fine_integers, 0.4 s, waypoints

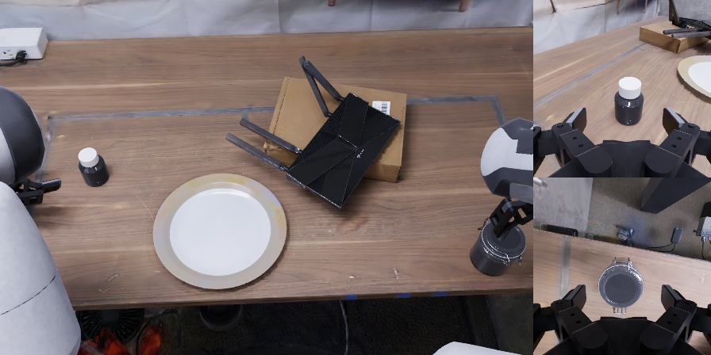R 334 -408 159, 0 -1 -100, -17 99 -1, 85. L 555 444 91, 54 -74 -41, -81 -59 1, 85. Camera -119 50 970, 58 -3 -81, -5 -100 0
33376,-40761,15927,-2662,31269,-86,8495,55533,44383,9128,20476,-10343,13128,8499

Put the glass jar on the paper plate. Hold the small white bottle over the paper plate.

33729,-41087,15158,-1917,31303,3,8495,55948,44293,7891,20135,-10123,13639,8500
